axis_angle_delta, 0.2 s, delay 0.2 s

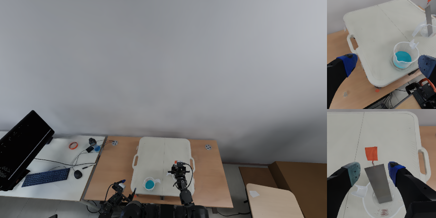R 368 -85 180, 84 10 -54, 9 -99 -5, 40. L 190 254 225, 80 -44 -40, -48 -88 0, 93. Camera -78 13 1287, 70 3 -72, 6 -100 1

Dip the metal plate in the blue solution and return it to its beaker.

right position: 3.2 0.9 -1.8; rotation: 0.92 0.06 0.39 0.8; gripper: 4.0
left position: 0.0 0.0 0.0
